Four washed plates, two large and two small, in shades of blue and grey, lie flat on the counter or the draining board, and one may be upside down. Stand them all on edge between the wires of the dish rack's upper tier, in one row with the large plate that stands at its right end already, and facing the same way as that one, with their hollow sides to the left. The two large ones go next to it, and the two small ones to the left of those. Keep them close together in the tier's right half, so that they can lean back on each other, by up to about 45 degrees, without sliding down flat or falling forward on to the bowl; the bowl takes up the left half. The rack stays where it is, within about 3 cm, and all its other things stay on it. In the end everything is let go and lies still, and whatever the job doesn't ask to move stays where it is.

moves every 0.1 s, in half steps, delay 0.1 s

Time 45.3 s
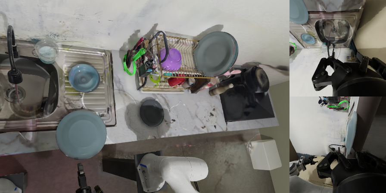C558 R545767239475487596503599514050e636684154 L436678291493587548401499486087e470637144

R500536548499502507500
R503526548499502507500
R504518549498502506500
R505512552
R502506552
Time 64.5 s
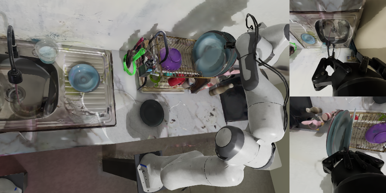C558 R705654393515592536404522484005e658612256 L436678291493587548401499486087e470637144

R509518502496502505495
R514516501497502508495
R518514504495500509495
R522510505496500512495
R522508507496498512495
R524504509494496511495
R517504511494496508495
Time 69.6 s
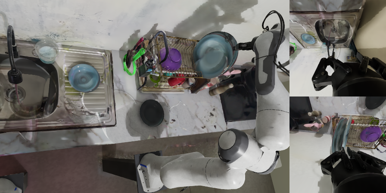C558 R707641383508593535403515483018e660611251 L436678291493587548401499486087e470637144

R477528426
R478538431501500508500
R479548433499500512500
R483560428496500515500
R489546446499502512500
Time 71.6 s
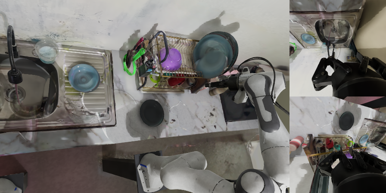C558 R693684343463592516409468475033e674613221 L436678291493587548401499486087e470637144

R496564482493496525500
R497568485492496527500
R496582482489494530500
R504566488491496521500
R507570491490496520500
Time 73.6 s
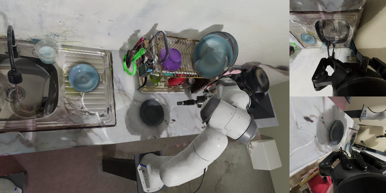C558 R682738328417556493447418478033e658627285 L436678291493587548401499486087e470637144

R520560513
R522552515
R520546516
R520540516e516532528
R520534516e515528522
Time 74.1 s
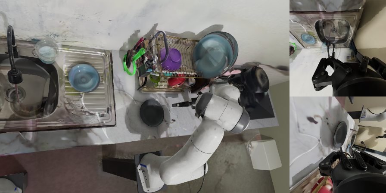C558 R680749327415552491450416479033e660634293 L436678291493587548401499486087e470637144

R525530517
R526528518504502495500
R526528518504502495500
R526528518504500495500
R525530517504500495500
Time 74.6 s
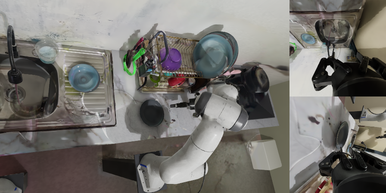C558 R679753327415551490451415480033e661636294 L436678291493587548401499486087e470637144

R526526518504500495500
R526520518504500495500
R529516518504502495500
R529512518504502495500
R529510518504502495500
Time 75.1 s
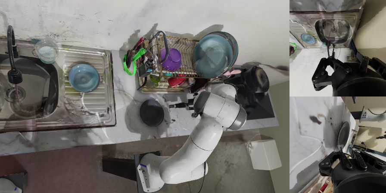C558 R679755327415551490452415479033e661638296 L436678291493587548401499486087e470637144

R528510519504500495500
R523508516
R515508510
R508506503
hold
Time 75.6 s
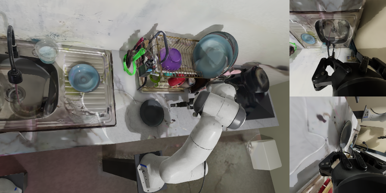C558 R683756329416553491450416478033e662639297 L436678291493587548401499486087e470637144

hold
R498496499
R497494500
R497494500
R497494500
R497494500
R497494500
R497494500
R497494500
R498494499
R498494499
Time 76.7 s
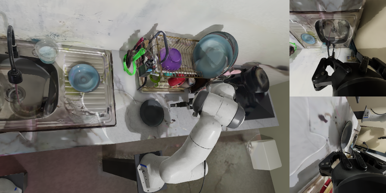C558 R683757329416553491450416478033e662640297 L436678291493587548401499486087e470637144

R498496499
R498496499
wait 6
R488520493
R477540490
R467558490
R463574489
R463576489
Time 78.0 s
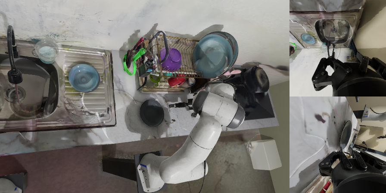C558 R680759328415552492451415479033e662640298 L436678291493587548401499486087e470637144

R467572487
R470560486
R473548489502498494500
R476538489502500494500e492498501
R477530490502500494500e492494497
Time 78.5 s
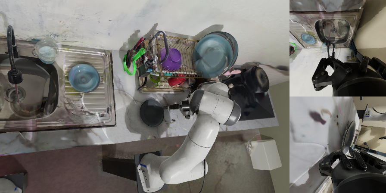C558 R673766326415551491451415479033e659643300 L436678291493587548401499486087e470637144

R477524490
R478516493
R477512494
R477510497505500497500
R481510498505500497500
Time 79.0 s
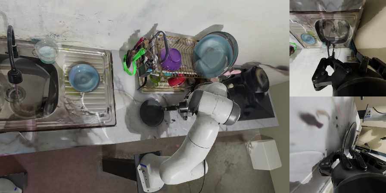C558 R670768324415552490451415480033e658642299 L436678291493587548401499486087e470637144

R481510498505500497500
R481512495505500497500
R482512496
R487512497
R492512501
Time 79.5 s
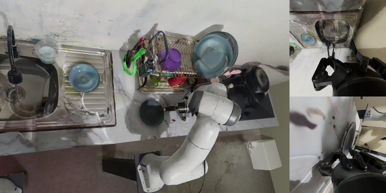C558 R667768323415552491451415480033e656641298 L436678291493587548401499486087e470637144

R495512503
R495510503
R496510502
R499506502
hold
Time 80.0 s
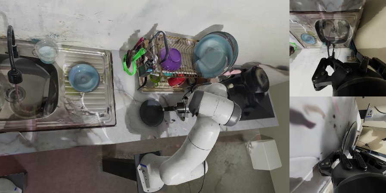C558 R666769323415553491450416478033e656640298 L436678291493587548401499486087e470637144

R502504501
R502504501
hold
R503504500
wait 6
R503504500498500499467
R503504500498500499467
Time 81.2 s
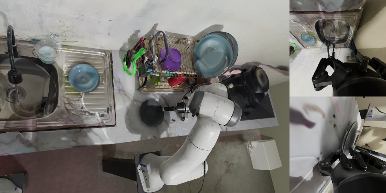C558 R666769323416553492450417478031e656640297 L436678291493587548401499486087e470637144

R500502500500500500470
R498496499499500502480
R498494499499500502489
R500496500499500502493
R500498500499498502493
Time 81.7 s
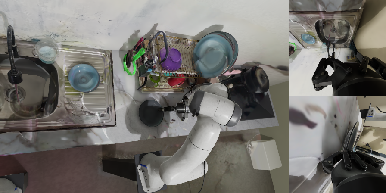C558 R666770323416554492449417478006e656640297 L436678291493587548401499486087e470637144

R500498500500498500493
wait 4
R503482500
R503462500
R503430500
R504402498501500498495
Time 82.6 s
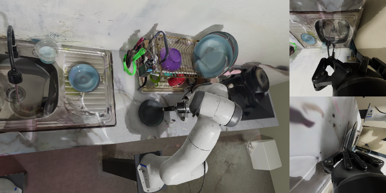C558 R666768323416553492450417477005e656638296 L436678291493587548401499486087e470637144

R504374495509510502495
R501352493518518506495
R503340487527526508495e543370325
R505336484531528509495e558370294
R496374482523522510495
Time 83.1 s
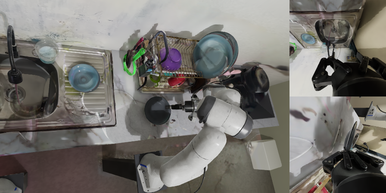C558 R671752324417556501446421471005e656627285 L436678291493587548401499486087e470637144

R484410485514516511495
R474448487505510509495
R476474489499504507495
R480486490496502505495
R485488490495502503495
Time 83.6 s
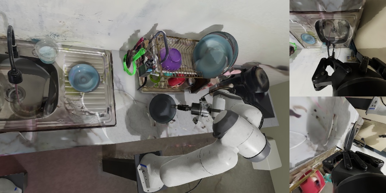C558 R672740323416553513446423467005e662616267 L436678291493587548401499486087e470637144

R488486493
R492486497
R497488500
R500492500
hold
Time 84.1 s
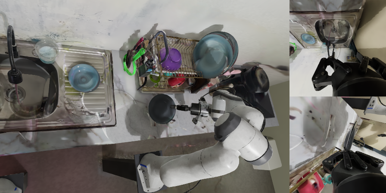C558 R670738323416552512447421469005e662615265 L436678291493587548401499486087e470637144

hold
R504502498
R503504500
R503504500
R503504500
R503504500
R516460500512506497495
R528416499524514496495
R538374504536522493495
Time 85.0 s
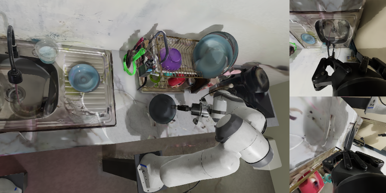C558 R671737322417554514445423469005e663614260 L436678291493587548401499486087e470637144

R535338507545530495495
R515356510540524501495
R511334519548524500495
R514324524549524493495
R525328523544528483495
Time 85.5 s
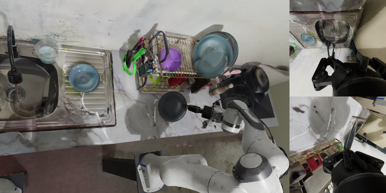C558 R680719323423555533436432464005e671612225 L436678291493587548401499486087e470637144

R532330520541530477495
R534336522537530473495
R534342524535528469495
R535350533529528467495
R536356538526528464495
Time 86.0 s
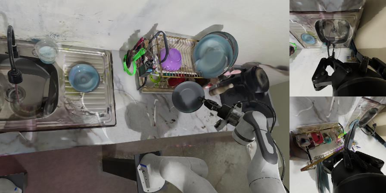C558 R688690328439554559421452462005e665620194 L436678291493587548401499486087e470637144

R538366553520528462495e458520459
R540370562517528460495e467506487
R541376581512528459495
R541382593508526458495
R536408603503524461495
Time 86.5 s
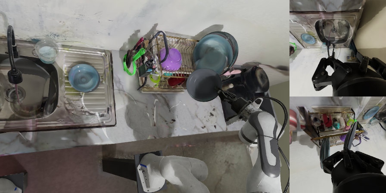C558 R695665337465556575406477473005e658624186 L436678291493587548401499486087e470637144

R531434609498522463495
R532454612494520465495
R530478618492520465495
R527492621490520467495
R526500625489520469495
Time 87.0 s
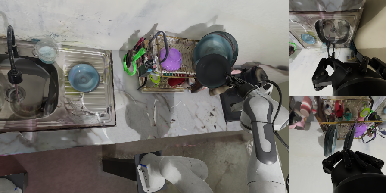C558 R698653353487559580401498485005e655618195 L436678291493587548401499486087e470637144

R522504599490514477495
R520516597489514476495
R520524600489516476495
R518528603488516473495
R512526591490514480495
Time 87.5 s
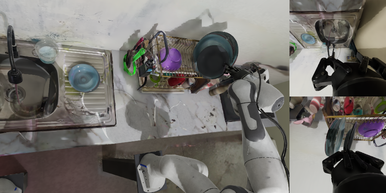C558 R700654367504564577401513495005e652612210 L436678291493587548401499486087e470637144

R512528586491512483495
R513528574491510485495
R514526567491510485495
R512524563493508487495
R510520559494506488495
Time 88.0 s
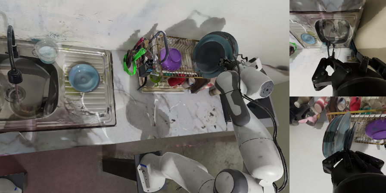C558 R700659377516567573403523501005e649609222 L436678291493587548401499486087e470637144

R509518553495504491495
R508516547496504492495
R508514545498504493495
R507514543498504493495
R507516543497504495495
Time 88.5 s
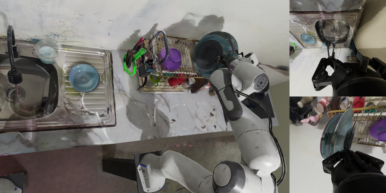C558 R700661382522567571404527503005e648609228 L436678291493587548401499486087e470637144

R505514539
R506510535
R506508531
R506506528
R506506528
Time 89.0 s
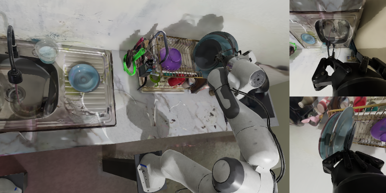C558 R700662384524568569404529505005e648609230 L436678291493587548401499486087e470637144

R504506524
R504504518
R503502510
hold
hold
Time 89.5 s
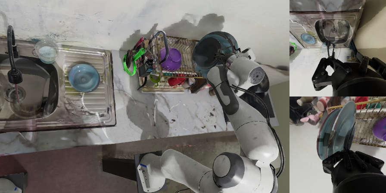C558 R701663387524568569404529504005e649609234 L436678291493587548401499486087e470637144

R498498496
R497498495
R497500495
R497500495
R499500494
R499500494
R499500494
R499500494
R499500494
R499502494
R499502494
R499504494
